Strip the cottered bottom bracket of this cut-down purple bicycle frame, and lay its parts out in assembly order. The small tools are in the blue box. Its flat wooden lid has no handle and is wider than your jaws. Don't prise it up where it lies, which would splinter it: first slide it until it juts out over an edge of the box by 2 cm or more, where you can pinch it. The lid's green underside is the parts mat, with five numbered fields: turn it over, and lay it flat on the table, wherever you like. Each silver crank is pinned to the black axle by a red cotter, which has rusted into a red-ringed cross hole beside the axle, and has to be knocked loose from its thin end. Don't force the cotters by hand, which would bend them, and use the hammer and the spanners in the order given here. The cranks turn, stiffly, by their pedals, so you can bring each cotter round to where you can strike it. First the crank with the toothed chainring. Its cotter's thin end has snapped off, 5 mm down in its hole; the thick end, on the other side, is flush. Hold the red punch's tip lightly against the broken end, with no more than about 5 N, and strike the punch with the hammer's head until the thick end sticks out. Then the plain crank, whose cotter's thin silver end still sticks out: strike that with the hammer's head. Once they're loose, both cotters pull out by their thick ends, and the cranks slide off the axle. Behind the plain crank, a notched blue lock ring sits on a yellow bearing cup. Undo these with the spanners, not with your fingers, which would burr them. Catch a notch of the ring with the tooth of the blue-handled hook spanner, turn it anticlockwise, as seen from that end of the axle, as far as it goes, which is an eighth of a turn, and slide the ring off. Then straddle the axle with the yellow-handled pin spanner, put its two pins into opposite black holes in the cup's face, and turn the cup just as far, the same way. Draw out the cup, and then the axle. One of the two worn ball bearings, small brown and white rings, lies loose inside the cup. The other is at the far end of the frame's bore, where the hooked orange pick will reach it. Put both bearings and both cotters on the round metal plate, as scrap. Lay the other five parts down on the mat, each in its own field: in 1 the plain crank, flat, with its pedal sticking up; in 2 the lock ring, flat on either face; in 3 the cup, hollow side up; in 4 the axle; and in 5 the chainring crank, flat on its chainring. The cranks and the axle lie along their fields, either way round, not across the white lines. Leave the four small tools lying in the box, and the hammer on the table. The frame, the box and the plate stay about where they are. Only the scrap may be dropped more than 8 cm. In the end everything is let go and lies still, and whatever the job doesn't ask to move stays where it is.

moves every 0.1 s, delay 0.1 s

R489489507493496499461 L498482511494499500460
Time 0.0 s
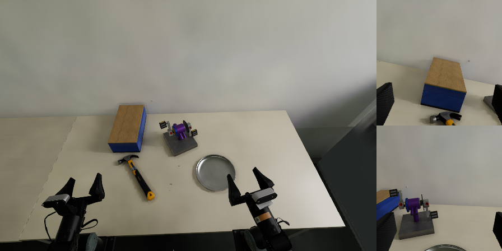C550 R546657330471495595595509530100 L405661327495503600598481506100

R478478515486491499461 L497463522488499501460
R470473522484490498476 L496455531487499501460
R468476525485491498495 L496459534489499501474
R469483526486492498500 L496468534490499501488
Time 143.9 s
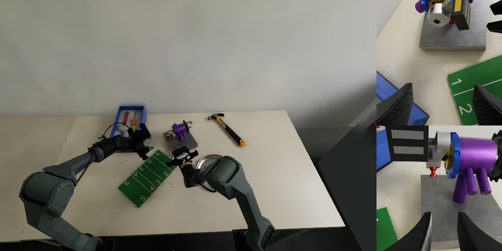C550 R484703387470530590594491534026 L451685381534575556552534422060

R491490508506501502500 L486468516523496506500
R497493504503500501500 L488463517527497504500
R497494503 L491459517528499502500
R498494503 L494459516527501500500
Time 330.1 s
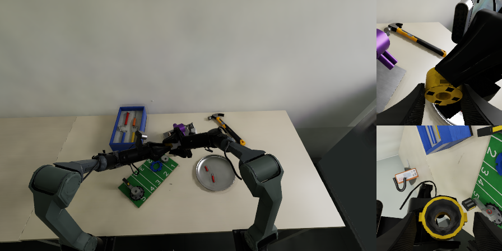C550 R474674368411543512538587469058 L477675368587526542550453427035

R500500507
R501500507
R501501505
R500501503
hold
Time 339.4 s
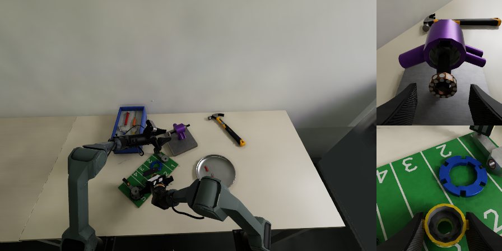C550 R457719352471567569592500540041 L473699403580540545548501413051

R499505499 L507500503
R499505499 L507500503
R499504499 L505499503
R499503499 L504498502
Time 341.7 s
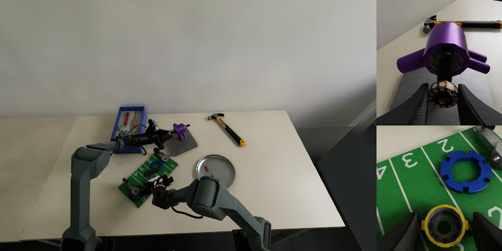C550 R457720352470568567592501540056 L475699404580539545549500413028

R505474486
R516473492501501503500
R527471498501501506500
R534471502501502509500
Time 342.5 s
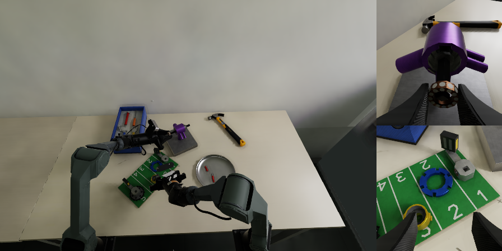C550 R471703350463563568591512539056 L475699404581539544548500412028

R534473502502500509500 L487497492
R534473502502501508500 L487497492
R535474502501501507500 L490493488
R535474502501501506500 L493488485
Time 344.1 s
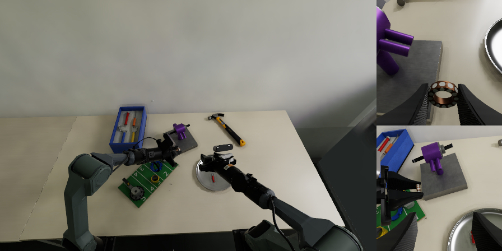C550 R520672356460551576591528530056 L488703381563560549555511417028

R530486501500503496500 L530509491498495507490
R536482503500505496500 L535510489498495508490
R526485502501504498500 L527508489498496506490
R526486502501504497500 L527508489497497507490
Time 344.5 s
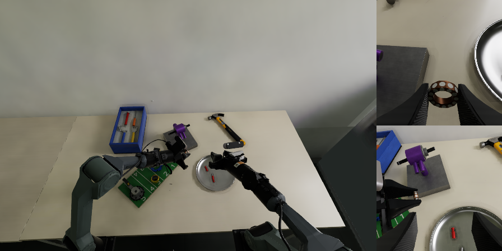C550 R531669357465554577594524525056 L499705379557564551557514419028

R530485503500505496500 L529509488495496507490
R536482504500507495500 L534510487493496508490
R527485503501505496500 L526508487494497506490
R528487502500506496500 L526508486492498506490
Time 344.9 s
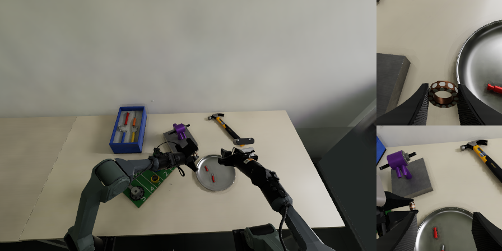C550 R541665358473556578596521518056 L509708376551569551559514421028

R532488503499508495500 L530509486490499506490
R538485504498510494500 L536509485488500507490
R528488503499508495500 L527508484490500505490
R527490502499508495500 L527509482489502504490
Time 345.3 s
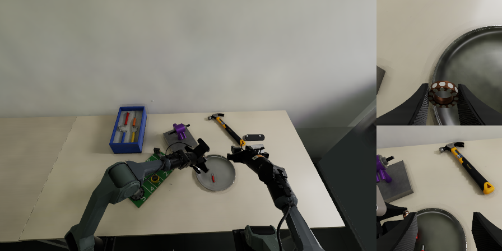C550 R553662360485559579599515507056 L522710373547577544560509420028

R529492503498510495500 L530509481488502503490
R533492503498511495500 L534509479487503503490
R525493503498509496500 L526508480489503503490
R523495503498508496500 L514510485493502504490
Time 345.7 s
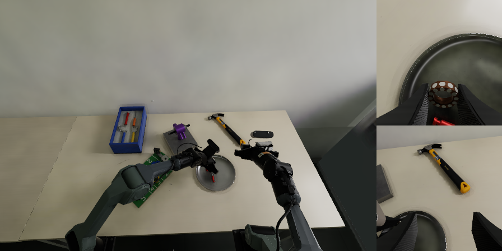C550 R563660360497562579600509496056 L532713369546582534559501419028

R523495503498509496500 L505511491496502504490
R523495504498509496500 L502510495497501503490
R520495503498508496500 L501508496498501503490
R516496503499506497500 L501506496498501503490
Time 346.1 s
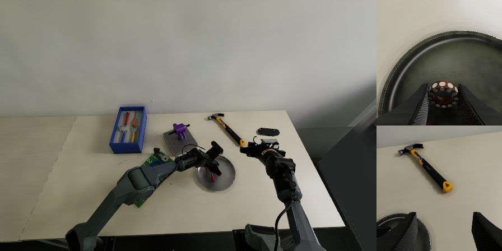C550 R569660361507564577599505488056 L533715368545584532559500419028

R512496502500504498500 L501504496498501502490
R507497502 L501505496498501502490
R503497502 L501507496498501503490
R501497502 L501509496498501503490
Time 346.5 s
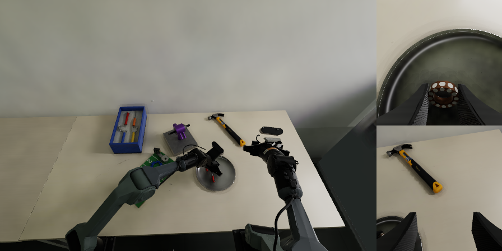C550 R573659361512564576599502483056 L534717368544584531559500419028

R500497503 L501510496498501503490
R500497503 L500509496498501503490
R500498502 L500505496498501502490
L500502495
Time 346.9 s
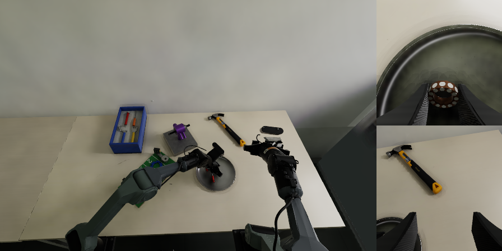C550 R573659361512564576598502483056 L534721369542586530559500419028

L500500495
L500499495
L500500495
L500500496
L500499496
L500499497
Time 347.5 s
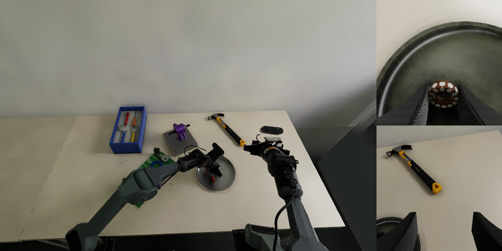C550 R573659361512564576599502483056 L534721368541586529559499419028

L501499498
L501499498
hold
hold
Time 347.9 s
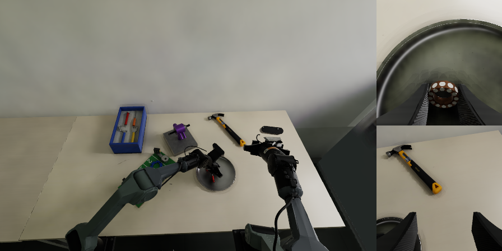C550 R573659361512564576599502483056 L534721367541587528558499419028

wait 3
L500499501500500500515
L500499501500500500515
L500499501500500500512
hold
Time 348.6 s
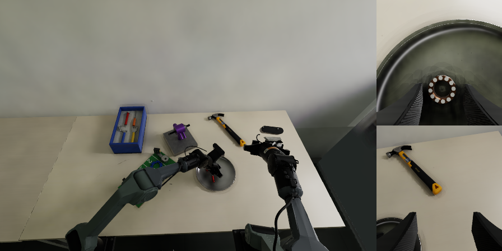C550 R573659362512564576599502483056 L534721367541587528558499419041

hold
hold
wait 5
L499487500
L498474500
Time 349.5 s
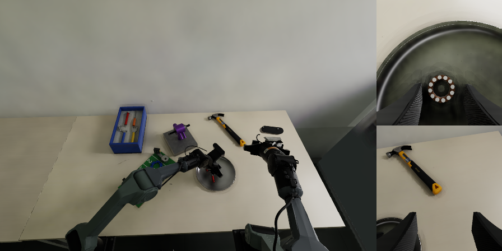C550 R573659362512564576599502483056 L534720367541587528558499418041

L493474504499494495500
L488477510498487489500
L485485512497483485500
L482491515496480484500
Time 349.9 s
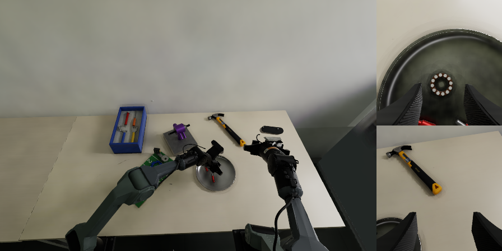C550 R573659362512564576599502483056 L532713368545584530564493424041

L481492515496480483500
L483490514497480483500
L484489514497481482500
L483489514497481482500
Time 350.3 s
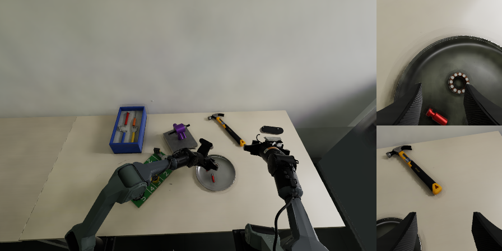C550 R573659362512564576599502483056 L526712371550578537577479440041

L482489514497481483500
L482488514496480483500
L482488514496480483500
L481488514497481483500
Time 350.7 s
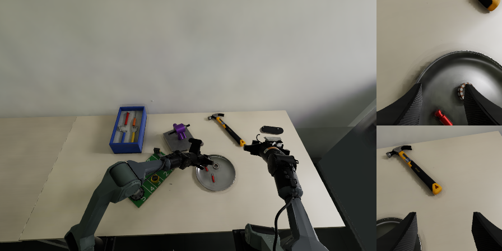C550 R573659362512564576599502483056 L520710374554571545583463459041

L481489514498481483500
L481489513498481484500
L480489513498481484500
L479489513498481484500
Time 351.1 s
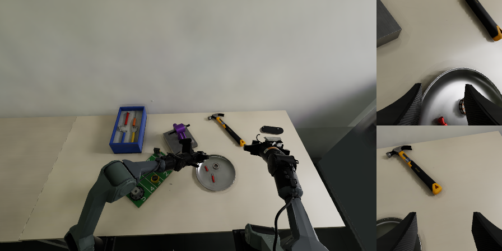C550 R573659362512564576599502483056 L515707377555563554582447478041

L479489514497480484500
L478489514497480484500
L478489514497480484500
L477489514497481484500
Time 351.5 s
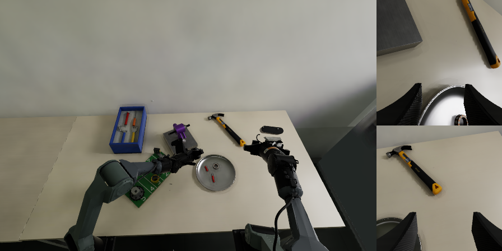C550 R573659362512564576599502483056 L510705380553557562576435495041

L477489513497481483500
L477490513497480484500
L477490513497480484500
L477490513498480484500
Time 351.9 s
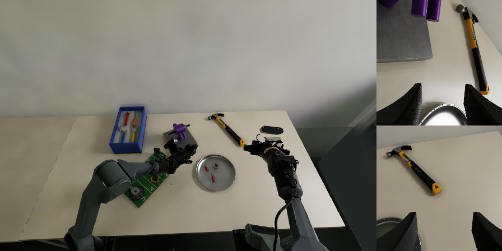C550 R573659362512564576599502483056 L503702385547551572561422515041

L476490512498481484500
L475490512497480484500
L475490512497480485500
L475490512497480485500
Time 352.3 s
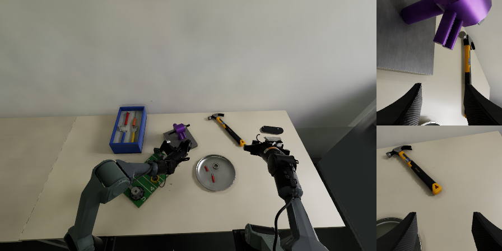C550 R573659362512564576599502483056 L498700388540547579544415528041

L475491512497481485500
L474491512497481485500
L474491512497480485500
L474491511497480485500
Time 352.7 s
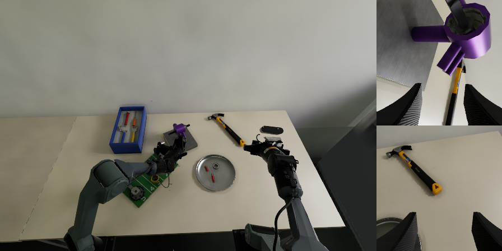C550 R573659362512564576599502483056 L491697391529545584520411540041

L474491512498480485500
L475489513498480485500
L476487513499481486500
L479487511499483488500
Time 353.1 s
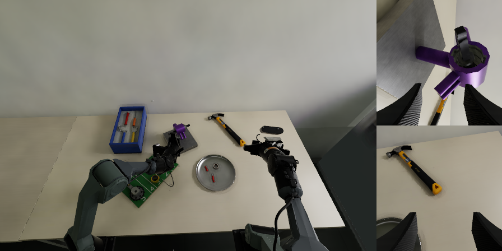C550 R573659362512564576599502483056 L485697394519545587499411546041

L482489510499486490500
L487491507500491493500
L488492506501492495500
L488492506501492495500
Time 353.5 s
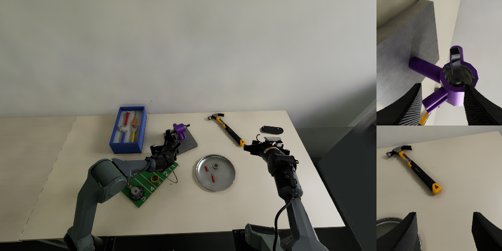C550 R573659362512564576599502483056 L481695396512546588483414547041

L487491507501491494500
L487491507500491494500
L487491507500491494500
L489492505501493496500
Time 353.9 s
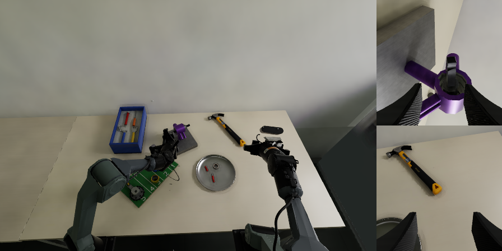C550 R573659362512564576599502483056 L479694397508547588473416547041

L492493504502496499500
L494494503502498500500
L495494503
L495494503
